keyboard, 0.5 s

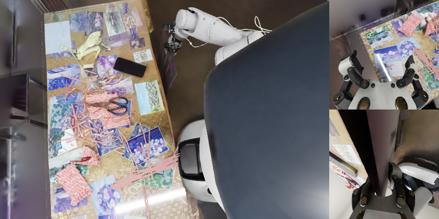R 21 889 597, -37 93 -7, 91 38 16, 22. L -213 694 -355, -79 59 17, 23 2 97, 121. Camera 891, 0 96 28, 100 0 0

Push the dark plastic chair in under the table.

R> a30 s6 j1 x22
